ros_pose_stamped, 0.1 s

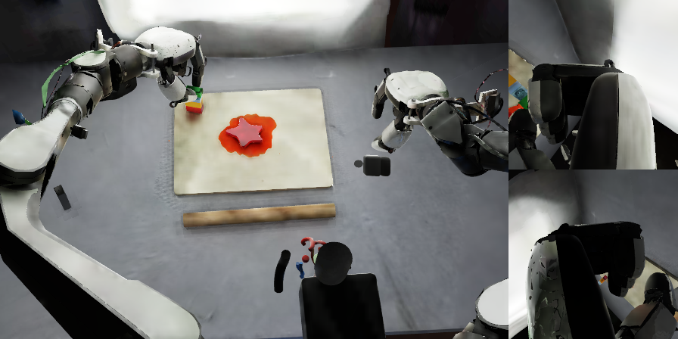R 434 -172 90, 9 74 -67, -99 14 1, 45, tips 43 107 70, 44 38 76, 27 74 5, 42 71 -8, 54 69 -23. L 542 165 82, -19 -34 -92, 93 -36 -6, 12, tips 4 -85 78, 2 -45 79, 20 -69 19, 39 -66 14, 58 -65 9. Camera -102 93 1013, 45 -3 -89, -7 -100 0
right_pose: {position: {x: 0.4342, y: -0.1721, z: 0.0904}, orientation: {x: -0.598, y: 0.690, z: 0.272, w: 0.304}}
right_gripper: {position: 0.0447}
right_thumb: {thumb_x: 0.0426, thumb_y: 0.1072, thumb_z: 0.0703}
right_index: {index_x: 0.0439, index_y: 0.0378, index_z: 0.0763}
right_middle: {middle_x: 0.0269, middle_y: 0.0739, middle_z: 0.0049}
right_ring: {ring_x: 0.0419, ring_y: 0.0712, ring_z: -0.0083}
right_little: {little_x: 0.0543, little_y: 0.0692, little_z: -0.0233}
left_pose: {position: {x: 0.5421, y: 0.1645, z: 0.0815}, orientation: {x: 0.805, y: 0.560, z: -0.179, w: 0.086}}
left_gripper: {position: 0.0119}
left_thumb: {thumb_x: 0.0044, thumb_y: -0.0851, thumb_z: 0.0778}
left_index: {index_x: 0.0024, index_y: -0.0445, index_z: 0.0786}
left_middle: {middle_x: 0.0198, middle_y: -0.0689, middle_z: 0.0188}
left_ring: {ring_x: 0.0389, ring_y: -0.0665, ring_z: 0.0144}
left_little: {little_x: 0.0579, little_y: -0.0646, little_z: 0.0086}

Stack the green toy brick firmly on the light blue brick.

right_pose: {position: {x: 0.4340, y: -0.1720, z: 0.0904}, orientation: {x: -0.598, y: 0.690, z: 0.272, w: 0.303}}
right_gripper: {position: 0.0486}
right_thumb: {thumb_x: 0.0426, thumb_y: 0.1070, thumb_z: 0.0703}
right_index: {index_x: 0.0439, index_y: 0.0382, index_z: 0.0762}
left_pose: {position: {x: 0.5450, y: 0.1720, z: 0.0776}, orientation: {x: 0.801, y: 0.567, z: -0.174, w: 0.084}}
left_gripper: {position: 0.0000}
left_thumb: {thumb_x: 0.0044, thumb_y: -0.0854, thumb_z: 0.0779}
